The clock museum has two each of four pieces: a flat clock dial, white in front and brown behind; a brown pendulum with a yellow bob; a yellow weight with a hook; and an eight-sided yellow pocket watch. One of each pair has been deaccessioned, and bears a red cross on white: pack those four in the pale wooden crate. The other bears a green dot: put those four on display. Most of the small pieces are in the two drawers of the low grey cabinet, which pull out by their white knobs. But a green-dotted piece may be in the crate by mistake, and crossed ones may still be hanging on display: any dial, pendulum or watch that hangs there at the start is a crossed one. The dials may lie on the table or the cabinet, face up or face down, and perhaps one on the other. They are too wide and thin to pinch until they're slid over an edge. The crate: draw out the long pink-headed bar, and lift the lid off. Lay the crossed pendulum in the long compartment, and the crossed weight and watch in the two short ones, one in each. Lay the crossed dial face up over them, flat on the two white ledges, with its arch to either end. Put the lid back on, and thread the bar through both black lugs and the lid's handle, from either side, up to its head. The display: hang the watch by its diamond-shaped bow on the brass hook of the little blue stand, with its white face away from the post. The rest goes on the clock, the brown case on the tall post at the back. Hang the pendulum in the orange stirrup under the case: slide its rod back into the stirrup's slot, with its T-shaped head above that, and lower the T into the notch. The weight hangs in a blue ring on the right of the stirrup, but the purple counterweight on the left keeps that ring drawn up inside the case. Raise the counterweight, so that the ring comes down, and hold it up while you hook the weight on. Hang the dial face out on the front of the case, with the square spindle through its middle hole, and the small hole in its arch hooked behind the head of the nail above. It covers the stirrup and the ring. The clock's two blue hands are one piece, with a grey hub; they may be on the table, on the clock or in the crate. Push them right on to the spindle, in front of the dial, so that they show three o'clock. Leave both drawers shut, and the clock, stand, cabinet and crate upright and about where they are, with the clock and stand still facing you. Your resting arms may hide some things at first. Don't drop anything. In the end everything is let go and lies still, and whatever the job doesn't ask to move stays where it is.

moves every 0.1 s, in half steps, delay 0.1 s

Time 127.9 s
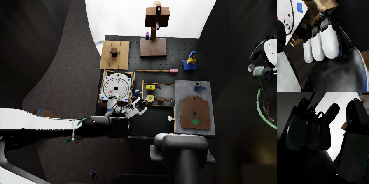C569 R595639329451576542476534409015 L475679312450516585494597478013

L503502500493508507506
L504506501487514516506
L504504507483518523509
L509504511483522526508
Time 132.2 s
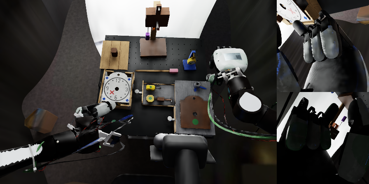C569 R563657329452582532477523406021 L470666301547521586432571520025

R346574494484488499507 L448436536526552537500
R343574494484488502509 L455436546529552537500
R343574491484488502508 L455438551529552539500
R344572490486490500509 L459438558531550539500
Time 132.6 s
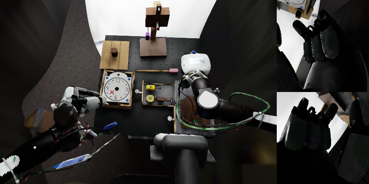C569 R540669330452585523480515403025 L463657305574529561433545559025

R346570488486490500508 L465438561534548539500
R373556487489490500507 L468442564534546542500
R399544485492490500506 L474442567536544544500
R442524490494494500505 L479442569536540546500
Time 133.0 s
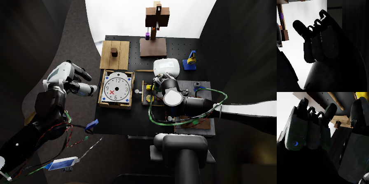C569 R518680329451586515484508402029 L457647316580546539452509587025

R475512495497498500505 L481446568536538549500
R491504497500500500505 L489448568534538548500
L491454564530536552500
L496462552524524538500
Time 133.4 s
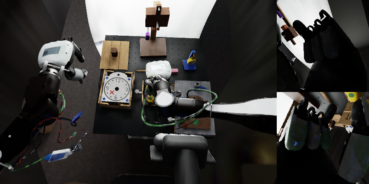C569 R513682328451586512485506401030 L451638327566568531482474595025

L503470540519516524500
L504486518507510513500
L506494508
L503494506
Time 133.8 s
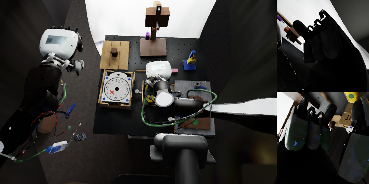C569 R513682328451586513485506401030 L450634333557576531497464593026

L501496504
L500496503
hold
hold
